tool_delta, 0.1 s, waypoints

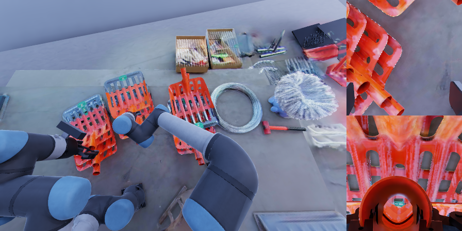R -272 728 235, -19 87 45, -93 -1 -37, 26. L -385 541 16, -1 100 2, 89 2 -46, 85. Camera 897, 0 95 30, 100 0 0

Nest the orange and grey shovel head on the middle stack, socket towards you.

R523500537500500499474 L500500500
